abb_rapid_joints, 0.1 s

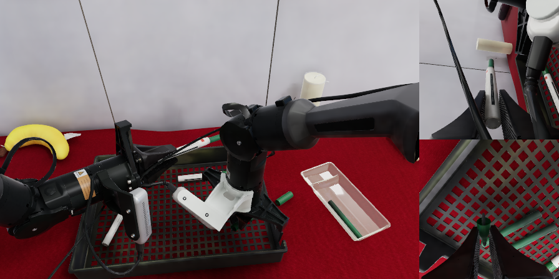R joints 37 121 -79 -4 51 -93, 308 -60 56, 2 2 -100, 70 71 3, 9. L joints -14 113 -41 48 -63 62, 374 58 172, 53 -83 -16, -26 2 -97, 13. Camera -16 6 570, 73 -4 -69, -8 -100 -3
T_ROB_R: MoveAbsJ [37.4,121.4,-78.5,-3.8,51.4,-93.3], vmax, fine, tool0;
T_ROB_R: g_MoveTo 9.0;
T_ROB_L: MoveAbsJ [-13.8,113.3,-41.0,48.2,-63.3,62.2], vmax, fine, tool0;
T_ROB_L: g_MoveTo 12.8;

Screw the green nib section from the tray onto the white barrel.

T_ROB_R: MoveAbsJ [33.9,117.5,-81.3,-2.1,53.4,-94.6], vmax, fine, tool0;
T_ROB_R: g_MoveTo 0.0;
T_ROB_L: MoveAbsJ [-13.4,113.7,-41.3,49.1,-64.0,39.4], vmax, fine, tool0;
T_ROB_L: g_MoveTo 0.0;
